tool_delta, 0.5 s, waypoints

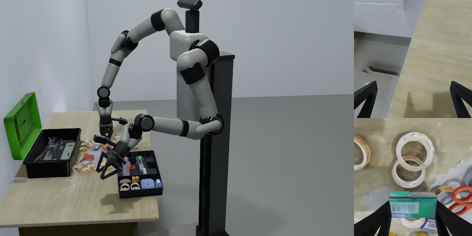R -361 805 1887, 1 100 -2, 18 -2 -98, 49. L -277 685 1294, -64 66 -38, -36 18 92, 89. Base. Camera 836, 0 34 94, 100 0 0

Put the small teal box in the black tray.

R488492443501496501458 L500500500500500500500 B500500500
